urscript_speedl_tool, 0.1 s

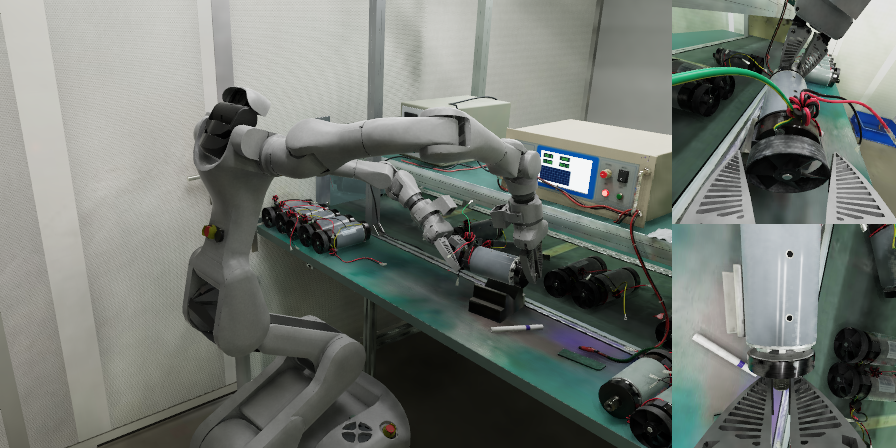R 535 678 1449, 27 96 13, 65 -28 70, 21. L 387 707 1588, 54 53 -65, -68 -17 -71, 115. Base. Camera 815, 0 34 94, 100 0 0

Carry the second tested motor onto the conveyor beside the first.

speedl(in_tool([0.000, 0.000, 0.000, 0.00, 0.00, 0.00]), a=5) # right
rq_move(241) # right
speedl(in_tool([-0.003, 0.002, 0.002, 0.00, 0.00, 0.00]), a=5) # left
rq_move(66) # left
set_base([0.000, 0.000, 0.00])
